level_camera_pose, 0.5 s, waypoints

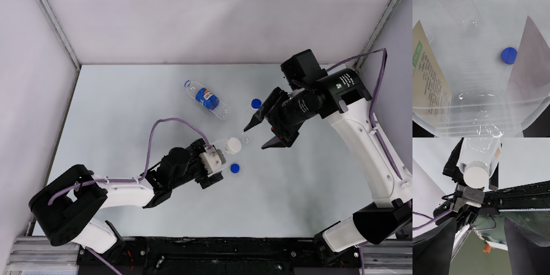R 116 646 397, -43 87 23, 70 48 -53, 60. L 8 861 440, 75 34 57, 45 36 -82, 79. Camera 959, -1 86 52, 100 2 0
R529662349457587523570548447060 L502715360575534557545536418079

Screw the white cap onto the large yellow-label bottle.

R529661346457588518590543505060 L506712376589516543541517410040
